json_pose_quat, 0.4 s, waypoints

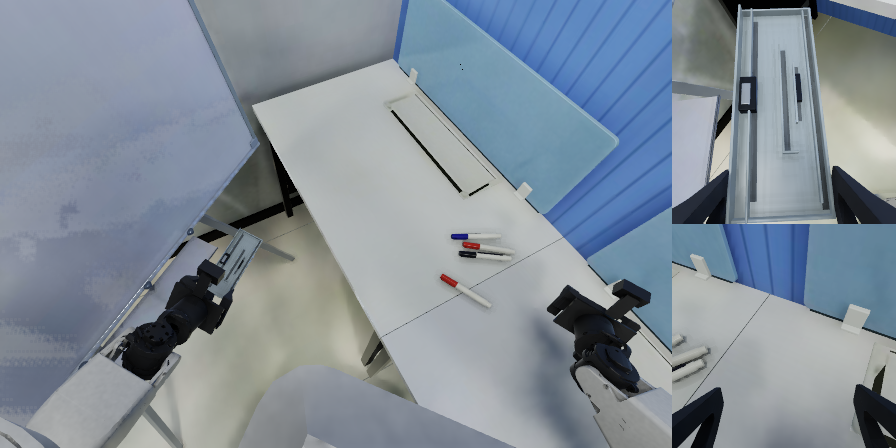R 505 -321 155, 83 -21 -52, -25 -97 -1, 81. L 254 402 132, 72 12 -68, -8 -97 -25, 60. Base. Head 22 60. Camera 132 80 817, 46 18 -87, 37 -93 0
{"right": {"position": [0.505, -0.321, 0.155], "rotation": [0.056, 0.866, -0.112, 0.485], "gripper": 0.081}, "left": {"position": [0.254, 0.402, 0.132], "rotation": [0.099, -0.914, 0.084, -0.385], "gripper": 0.060}, "base": [0.000, 0.000, 0.000], "head": [0.388, 1.049]}

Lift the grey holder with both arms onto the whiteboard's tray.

{"right": {"position": [0.504, -0.340, 0.160], "rotation": [0.066, 0.858, -0.113, 0.497], "gripper": 0.082}, "left": {"position": [0.245, 0.407, 0.132], "rotation": [0.098, -0.914, 0.083, -0.385], "gripper": 0.020}}
